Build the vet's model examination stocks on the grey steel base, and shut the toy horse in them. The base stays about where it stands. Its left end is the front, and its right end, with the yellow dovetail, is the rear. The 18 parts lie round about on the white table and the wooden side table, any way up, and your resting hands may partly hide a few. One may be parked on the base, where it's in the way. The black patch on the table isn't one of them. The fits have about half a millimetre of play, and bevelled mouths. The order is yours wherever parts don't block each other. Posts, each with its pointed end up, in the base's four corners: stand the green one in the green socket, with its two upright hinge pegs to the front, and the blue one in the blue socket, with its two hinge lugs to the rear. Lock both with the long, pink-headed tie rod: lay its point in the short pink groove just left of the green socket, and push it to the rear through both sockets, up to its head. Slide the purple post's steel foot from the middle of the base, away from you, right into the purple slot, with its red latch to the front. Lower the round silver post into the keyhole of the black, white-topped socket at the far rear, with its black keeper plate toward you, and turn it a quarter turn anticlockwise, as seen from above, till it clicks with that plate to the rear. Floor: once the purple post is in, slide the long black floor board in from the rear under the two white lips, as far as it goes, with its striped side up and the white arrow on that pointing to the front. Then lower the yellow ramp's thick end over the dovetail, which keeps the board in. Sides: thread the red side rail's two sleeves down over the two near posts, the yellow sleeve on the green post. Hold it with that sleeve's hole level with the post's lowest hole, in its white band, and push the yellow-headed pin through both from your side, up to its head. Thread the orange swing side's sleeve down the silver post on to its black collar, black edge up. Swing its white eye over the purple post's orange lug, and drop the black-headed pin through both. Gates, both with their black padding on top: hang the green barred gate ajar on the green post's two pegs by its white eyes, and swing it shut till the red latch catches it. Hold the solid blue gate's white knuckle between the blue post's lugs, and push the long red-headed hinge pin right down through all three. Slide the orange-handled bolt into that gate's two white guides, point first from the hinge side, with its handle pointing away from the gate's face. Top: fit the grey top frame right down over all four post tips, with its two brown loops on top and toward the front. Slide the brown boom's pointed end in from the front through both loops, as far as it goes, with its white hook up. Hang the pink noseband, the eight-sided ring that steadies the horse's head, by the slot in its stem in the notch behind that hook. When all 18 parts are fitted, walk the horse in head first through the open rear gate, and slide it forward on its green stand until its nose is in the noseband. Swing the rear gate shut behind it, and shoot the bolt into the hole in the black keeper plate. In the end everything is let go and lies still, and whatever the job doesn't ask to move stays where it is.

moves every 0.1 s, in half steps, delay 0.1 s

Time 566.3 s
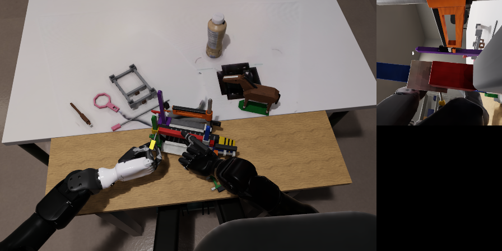C563 R493687334432482571491598517021e574693271 L472687325531521593595496469010e402668246

L501500512
L500500500
L500500500
hold
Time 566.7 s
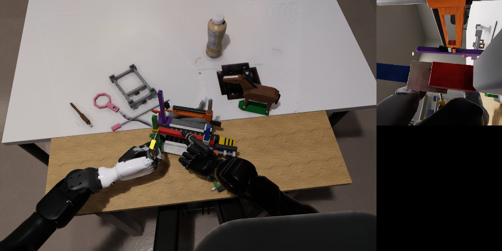C563 R493687334432482571491598517021e573693271 L472687325531521593595496469010e402668246

hold
hold
R498500500
R496502502
R496502502
R496502502
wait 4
L500498500
L498496500
L500496504
L501496508
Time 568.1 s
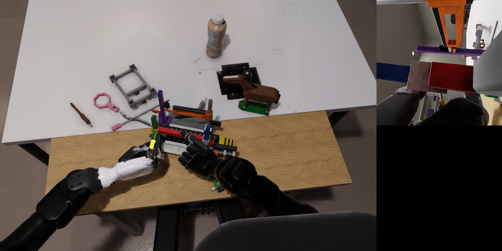C563 R493687334432481571491598517021e573692271 L472687325531521593595496469010e402668246

L501496508
L503498510
L503498510
L500500500
